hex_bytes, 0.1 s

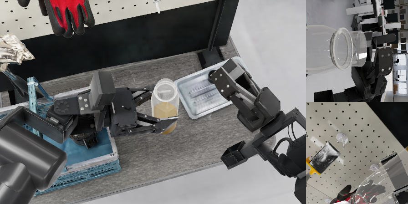R 133 549 332, -66 -28 70, -46 -59 -67, 62. L 30 631 292, 94 24 22, 22 2 -97, 54. Camera 921, 0 90 43, 100 0 0

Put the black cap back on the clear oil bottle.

8126FB7EE8AE8069B56AE800800800800800800E29
